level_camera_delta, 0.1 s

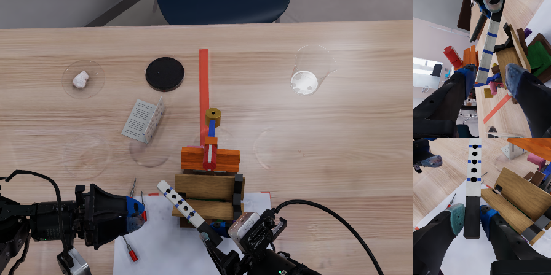R 3 666 82, -72 44 53, 67 24 70, 15. L -101 654 105, 98 15 9, -11 93 -35, 30. Camera 814, 0 94 33, 100 0 0

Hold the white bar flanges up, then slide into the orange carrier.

R499504506500497501485 L514504503514507505501
